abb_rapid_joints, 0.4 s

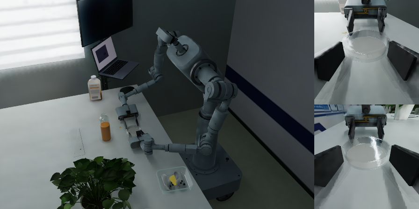R joints -53 69 82 -79 97 82 -105, 515 -142 28, 0 96 -27, 100 0 0, 80. L joints 36 94 -60 -71 -78 60 86, 515 -48 23, 0 -96 -28, -100 0 0, 77. Base. Head 0 60. Camera 918 1518 1373, -28 -78 -56, -94 34 0
T_ROB_R: MoveAbsJ [-53.0,68.8,81.7,-79.1,97.0,82.2,-104.8], vmax, fine, tool0;
T_ROB_R: g_MoveTo 79.6;
T_ROB_L: MoveAbsJ [35.7,93.6,-60.0,-71.2,-78.2,60.2,86.2], vmax, fine, tool0;
T_ROB_L: g_MoveTo 76.9;
Set_base [0.0,0.0,0.0];
Set_head [0.0,59.9];

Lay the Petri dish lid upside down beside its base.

T_ROB_R: MoveAbsJ [-53.0,68.8,81.7,-79.4,96.7,82.0,-104.5], vmax, fine, tool0;
T_ROB_R: g_MoveTo 76.4;
T_ROB_L: MoveAbsJ [35.6,93.6,-60.0,-71.1,-78.1,60.2,86.2], vmax, fine, tool0;
T_ROB_L: g_MoveTo 73.3;
Set_base [0.1,0.0,0.0];
